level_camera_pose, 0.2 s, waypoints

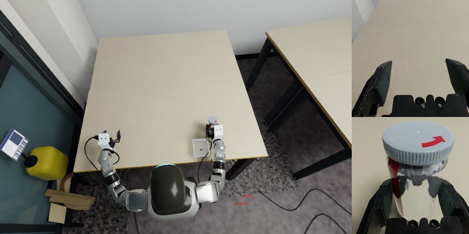R 194 1026 541, -14 17 98, 99 2 14, 53. L -378 950 463, -1 16 99, 100 -2 1, 71. Camera 1099, -2 86 50, 100 2 0
R548756385486517598599502514053 L405738366499516599600498501071

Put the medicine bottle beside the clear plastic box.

R554758385489516598599501511012 L405738366499516599600498501072
